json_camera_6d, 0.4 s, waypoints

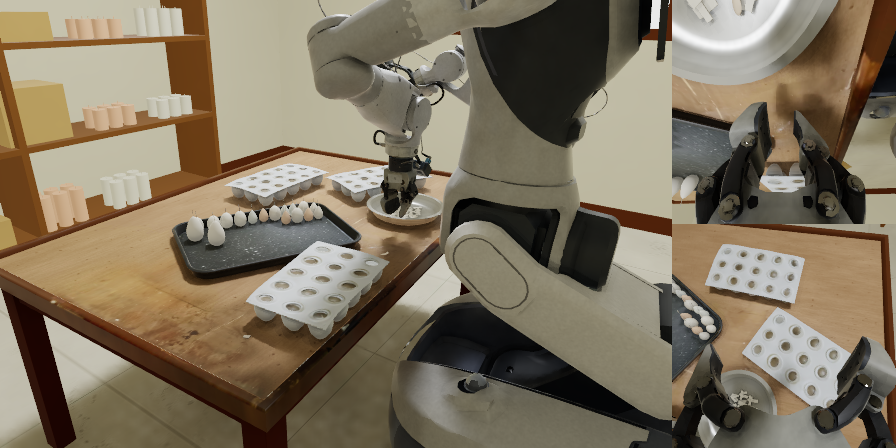R 113 -320 1409, -77 36 52, 40 -36 84, 126. L 150 -27 1203, -1 92 40, 77 26 -58, 23. Camera 509, 0 -92 -39
{"right": {"position": [0.113, -0.320, 1.409], "rotation": [-0.494, -0.859, -0.132, 0.402, -0.360, 0.842], "gripper": 0.126}, "left": {"position": [0.150, -0.027, 1.203], "rotation": [0.636, -0.299, 0.711, 0.771, 0.261, -0.581], "gripper": 0.023}}

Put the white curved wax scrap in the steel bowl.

{"right": {"position": [0.113, -0.320, 1.409], "rotation": [-0.494, -0.859, -0.132, 0.402, -0.360, 0.842], "gripper": 0.126}, "left": {"position": [0.113, 0.020, 1.110], "rotation": [0.795, -0.231, 0.560, 0.606, 0.320, -0.728], "gripper": 0.023}}
